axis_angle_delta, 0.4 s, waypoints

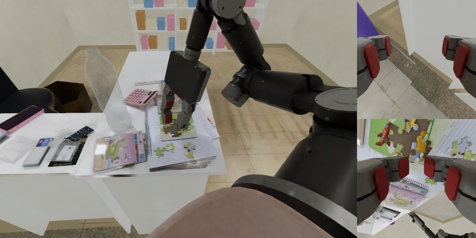R 401 -330 60, 8 26 -96, -99 13 -4, 24. L 607 413 -226, 74 0 -68, -1 -100 -2, 106. Base. Head -44 45. Camera 59 -54 532, 52 -48 -70, -68 -73 0

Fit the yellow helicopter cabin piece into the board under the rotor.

right position: 1.0 -0.8 0.0; rotation: 0.23 -0.06 -0.97 8.3; gripper: 2.4
left position: 0.0 0.0 0.0; rotation: 0.88 -0.15 -0.44 0.1; gripper: 10.6
base: -0.1 0.0 0.0
head: 0.2 0.0
